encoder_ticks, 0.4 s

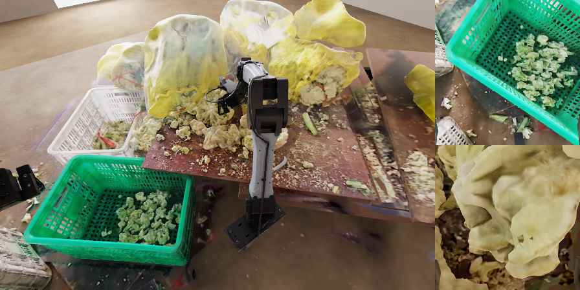R joints -31 121 103 -57 -21 -35, 431 -416 439, 39 19 -90, 15 -98 -14, 98. L joints 12 78 97 -84 6 12, 278 269 634, 44 -2 -90, -3 -100 1, 98. Camera -111 7 1042, 52 -35 -78, -55 -83 1
1698,3428,3220,1394,1805,1648,98,2185,2932,3154,1095,2122,2188,98

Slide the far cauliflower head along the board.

1725,3468,3177,1499,1823,1690,98,2185,2932,3154,1095,2122,2188,98
